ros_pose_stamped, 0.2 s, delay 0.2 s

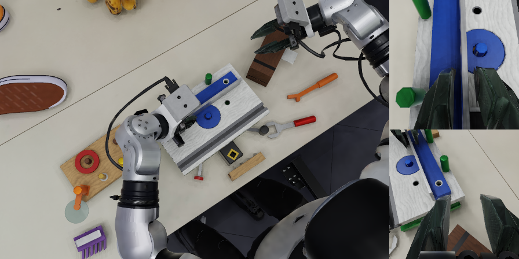R 359 -185 161, 37 76 -53, 90 -43 0, 29. L 332 9 102, 1 -71 -70, -100 0 -1, 18. Camera 164 128 771, 20 -15 -97, -59 -81 1
right_pose: {position: {x: 0.3591, y: -0.1854, z: 0.1610}, orientation: {x: -0.742, y: -0.464, z: -0.409, w: 0.259}}
right_gripper: {position: 0.0292}
left_pose: {position: {x: 0.3316, y: 0.0091, z: 0.1017}, orientation: {x: 0.650, y: -0.655, z: 0.276, w: 0.268}}
left_gripper: {position: 0.0183}

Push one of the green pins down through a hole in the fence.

right_gripper: {position: 0.0303}
left_pose: {position: {x: 0.3313, y: 0.0159, z: 0.1115}, orientation: {x: 0.651, y: -0.654, z: 0.272, w: 0.272}}
left_gripper: {position: 0.0185}
